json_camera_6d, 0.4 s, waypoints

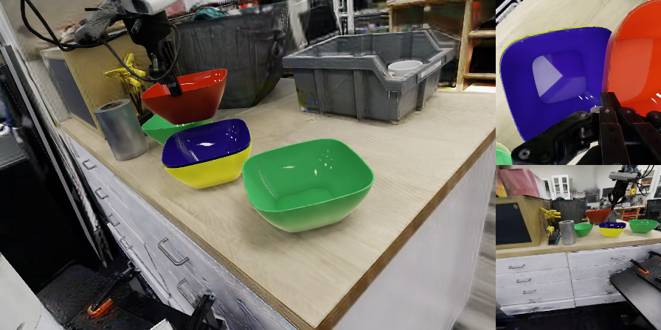R -151 -157 649, 19 68 70, -4 -71 70, 2. Camera 356, -20 -86 -48
{"arm": {"position": [-0.151, -0.157, 0.649], "rotation": [-0.981, 0.162, 0.107, -0.041, -0.710, 0.703], "gripper": 0.002}}

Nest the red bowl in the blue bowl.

{"arm": {"position": [-0.100, -0.086, 0.572], "rotation": [-0.970, 0.243, -0.026, -0.193, -0.697, 0.691], "gripper": 0.000}}
